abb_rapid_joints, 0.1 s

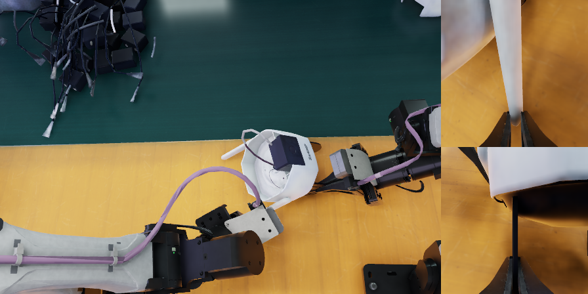R joints 2 103 31 -33 -63 -108, 167 -126 41, -14 89 -44, 99 17 2, 3. L joints -83 83 23 -1 -25 -11, 105 16 29, 48 -39 -79, -83 -48 -27, 8. Camera -12 -15 690, 37 11 -92, 2 -99 -11
T_ROB_R: MoveAbsJ [1.6,102.9,30.7,-33.1,-63.1,-108.2], vmax, fine, tool0;
T_ROB_R: g_MoveTo 2.9;
T_ROB_L: MoveAbsJ [-82.8,82.6,23.3,-0.9,-25.2,-11.3], vmax, fine, tool0;
T_ROB_L: g_MoveTo 7.6;

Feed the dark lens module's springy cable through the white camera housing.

T_ROB_R: MoveAbsJ [1.9,102.9,30.6,-33.5,-63.1,-107.7], vmax, fine, tool0;
T_ROB_R: g_MoveTo 0.0;
T_ROB_L: MoveAbsJ [-82.3,81.2,22.7,-1.7,-24.8,-8.8], vmax, fine, tool0;
T_ROB_L: g_MoveTo 2.1;
